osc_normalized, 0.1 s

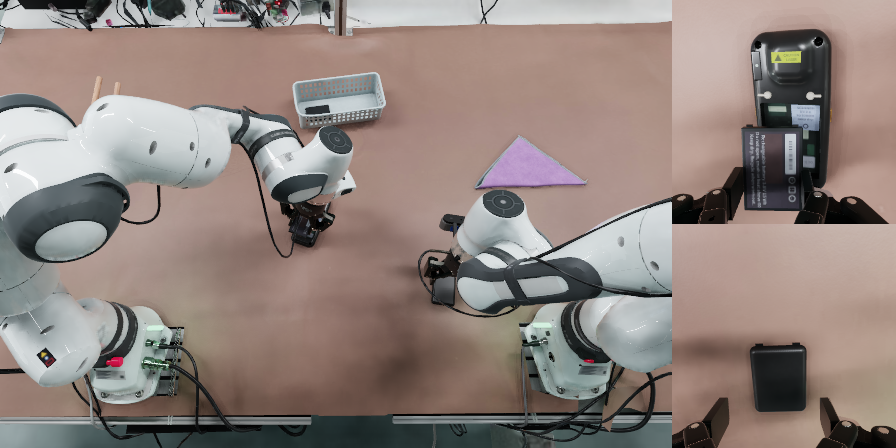R 111 -250 54, -21 3 -98, -16 -99 0, 76. L 268 119 56, -15 26 -95, -38 -91 -19, 49. Camera -98 28 1036, 35 0 -94, -1 -100 0

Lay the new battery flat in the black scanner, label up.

[0.000, 0.000, 0.000, 0.000, 0.000, 0.000, -0.74, -0.001, 0.000, -0.013, 0.000, 0.000, 0.000, 0.79]
